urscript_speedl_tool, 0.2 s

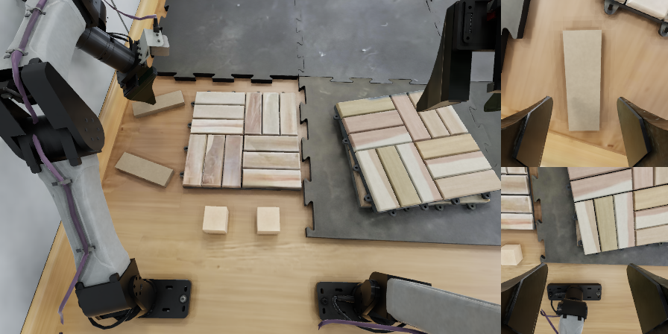R 277 251 205, 0 89 46, 100 0 -1, 87. L -274 489 444, 49 86 16, 31 0 -95, 70. Camera 560, -1 92 40, 100 1 0

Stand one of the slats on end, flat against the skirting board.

speedl(in_tool([0.000, 0.000, 0.000, 0.00, 0.00, 0.00]), a=5) # right
rq_move(0) # right
speedl(in_tool([-0.018, -0.003, 0.036, 0.00, 0.00, 0.00]), a=5) # left
rq_move(48) # left
